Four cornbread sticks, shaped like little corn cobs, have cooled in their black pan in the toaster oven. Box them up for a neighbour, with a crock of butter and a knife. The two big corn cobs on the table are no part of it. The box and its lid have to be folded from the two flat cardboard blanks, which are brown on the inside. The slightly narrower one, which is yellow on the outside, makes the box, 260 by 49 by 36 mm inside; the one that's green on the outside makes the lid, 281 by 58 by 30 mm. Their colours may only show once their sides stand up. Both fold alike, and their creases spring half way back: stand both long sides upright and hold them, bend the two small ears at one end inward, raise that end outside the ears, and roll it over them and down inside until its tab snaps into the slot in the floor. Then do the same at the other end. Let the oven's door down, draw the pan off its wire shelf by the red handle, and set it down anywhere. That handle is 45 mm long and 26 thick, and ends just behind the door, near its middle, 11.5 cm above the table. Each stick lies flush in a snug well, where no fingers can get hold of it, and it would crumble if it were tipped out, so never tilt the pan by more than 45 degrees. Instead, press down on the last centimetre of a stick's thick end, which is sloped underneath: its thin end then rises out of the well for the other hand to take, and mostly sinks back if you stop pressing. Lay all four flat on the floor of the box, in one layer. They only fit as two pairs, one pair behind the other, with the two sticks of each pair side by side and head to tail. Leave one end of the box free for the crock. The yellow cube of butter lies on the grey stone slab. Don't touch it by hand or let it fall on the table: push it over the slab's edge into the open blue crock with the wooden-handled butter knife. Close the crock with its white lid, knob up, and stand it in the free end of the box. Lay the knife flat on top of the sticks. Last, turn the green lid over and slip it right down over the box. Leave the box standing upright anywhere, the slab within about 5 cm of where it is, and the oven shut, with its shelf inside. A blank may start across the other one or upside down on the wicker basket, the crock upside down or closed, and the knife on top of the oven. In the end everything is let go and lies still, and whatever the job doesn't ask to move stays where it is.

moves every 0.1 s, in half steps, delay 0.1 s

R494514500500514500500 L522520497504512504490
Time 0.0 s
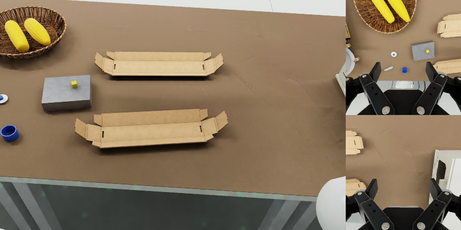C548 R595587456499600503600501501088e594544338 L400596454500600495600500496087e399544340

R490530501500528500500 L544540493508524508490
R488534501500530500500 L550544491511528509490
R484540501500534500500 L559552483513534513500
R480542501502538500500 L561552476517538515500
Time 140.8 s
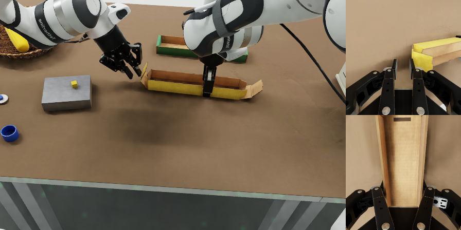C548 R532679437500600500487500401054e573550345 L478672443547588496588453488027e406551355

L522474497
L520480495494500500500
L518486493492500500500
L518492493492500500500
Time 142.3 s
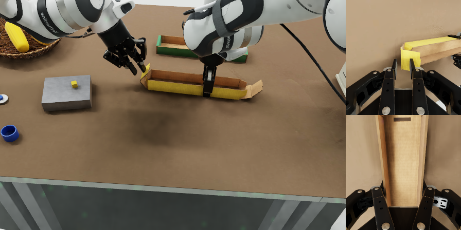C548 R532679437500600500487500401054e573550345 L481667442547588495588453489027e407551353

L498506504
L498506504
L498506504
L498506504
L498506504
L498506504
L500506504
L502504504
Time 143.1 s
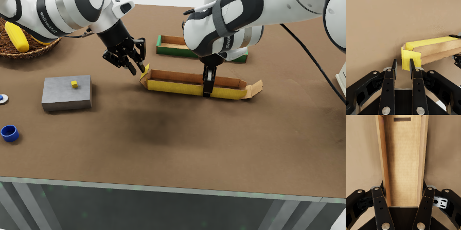C548 R532679437500600500487500401054e573550345 L480668443546588495588453489027e406551354

L502502502
hold
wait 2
L512500499
L524500499
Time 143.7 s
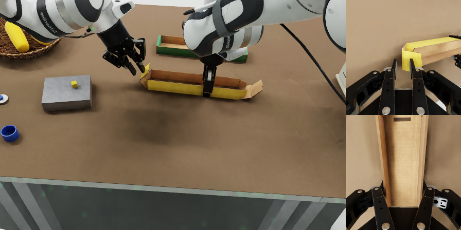C548 R532679437500600500487500401054e573550345 L480668443547588494588453489027e406551354

L534504498
L538506498
L540512498
L540516500
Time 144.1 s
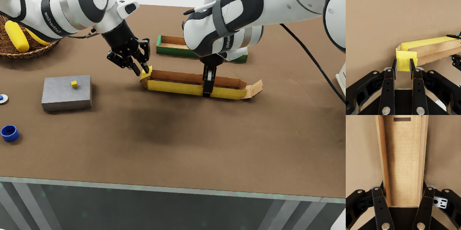C548 R532679437500600500487500401054e573550345 L484668442547588493588453489027e407552355

L538520502
L542524502
R500500498500498500514 L536530502505498514494
L530536502505498526494
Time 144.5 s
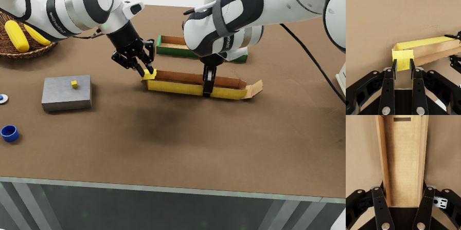C548 R532679437500600500487500401054e573550345 L487668442545589493588454489028e408552356

L526542503508500538494
R498496502500498500492 L524546503508500542500
R498494504502500500488 L516554499507500544500
R498494504500500500488 L512562499505498544500
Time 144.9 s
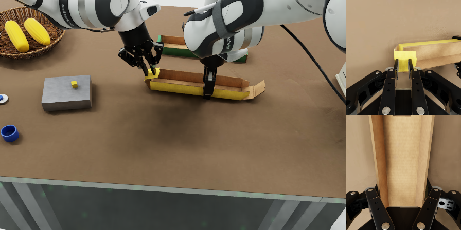C548 R532679437500600500488500401062e573550345 L489668442528596497595472488021e412553356

L510566499502498542500
L510570499500500540500
L510572499500500532500
L510572497497500520500
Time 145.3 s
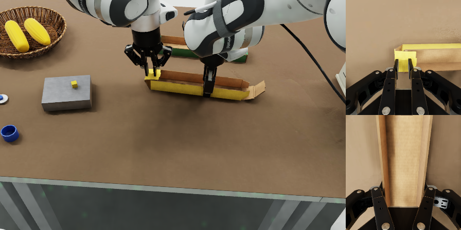C548 R532679437499600500488500401056e573550345 L489669442507600501599494488022e417554356

L508572498497500510500
L508570498494500504500
L508570498
L504570500496500502489
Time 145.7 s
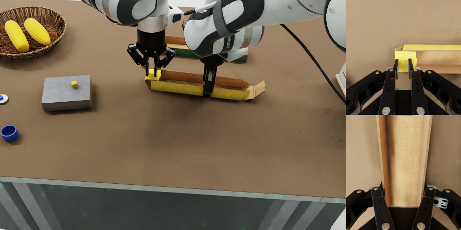C548 R532679437499600500488500401056e573550345 L489669442500600502599500488022e419555357

L500568500496500504489
L496568500496502506478
L494568496496502506488
L494568496496502506489
